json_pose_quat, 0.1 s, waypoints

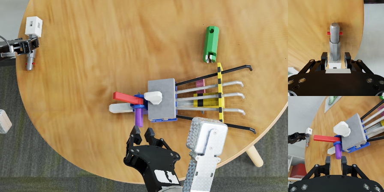R 437 6 64, 74 49 -45, 4 -71 -70, 18. L 629 291 31, 57 1 -82, -4 100 -1, 29. Camera 309 -208 715, 28 31 -91, 10 -95 -29
{"right": {"position": [0.437, 0.006, 0.064], "rotation": [0.355, -0.841, 0.137, -0.384], "gripper": 0.018}, "left": {"position": [0.629, 0.291, 0.031], "rotation": [0.300, -0.019, 0.954, 0.002], "gripper": 0.029}}

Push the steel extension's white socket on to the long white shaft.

{"right": {"rotation": [0.359, -0.840, 0.134, -0.385], "gripper": 0.017}, "left": {"position": [0.632, 0.290, 0.026], "rotation": [0.295, -0.014, 0.955, -0.001], "gripper": 0.030}}
